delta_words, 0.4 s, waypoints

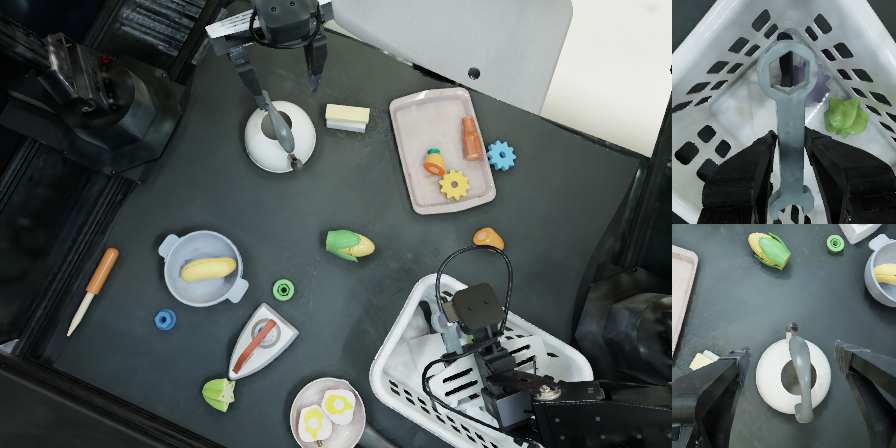R -60 556 283, 19 76 -62, -92 -9 -39, 61. L 175 655 -67, -13 98 18, 94 6 34, 18. Camera 756, 1 98 18, 100 -1 0

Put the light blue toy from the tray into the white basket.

R down 1 near 1 tipaway 0 L right 2 down 21 tipright 1 close 18
